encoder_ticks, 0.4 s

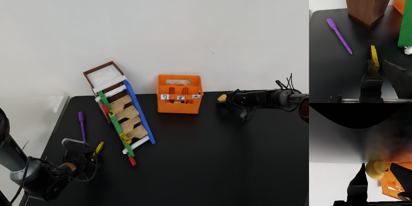R joints -11 146 -97 76 43 65, 559 -277 16, 56 54 -63, -68 74 3, 66. L joints 17 117 -13 28 -54 2, 291 297 23, 67 -20 -72, -28 -96 1, 30. Camera 27 36 628, 65 3 -76, -1 -100 -4
1919,3707,939,2918,2542,2792,66,2238,3383,1898,2362,1434,2074,30

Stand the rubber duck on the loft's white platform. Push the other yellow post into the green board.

1918,3716,910,2911,2536,2811,66,2241,3381,1887,2367,1444,2070,30
